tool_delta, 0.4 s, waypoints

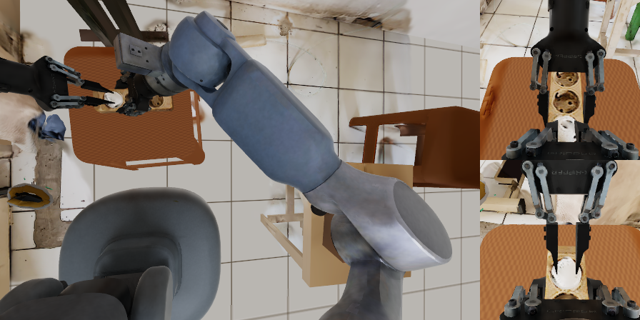R -191 520 140, -66 75 -6, -8 0 100, 50. L -199 494 140, 64 76 6, 9 0 -100, 21. Camera 1011, 20 98 0, 98 -20 0

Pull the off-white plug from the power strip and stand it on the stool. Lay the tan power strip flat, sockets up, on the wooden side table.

R500500500500500499457 L505500495501499500479
